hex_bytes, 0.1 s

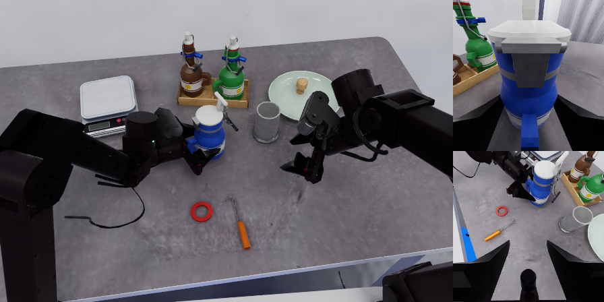R 127 564 419, -59 77 24, 37 0 93, 68. L -48 659 531, 80 34 50, 53 0 -85, 74. Camera 717, 0 80 60, 100 0 0

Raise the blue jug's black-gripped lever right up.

80080080080080080039E8068448106FC806853A0B
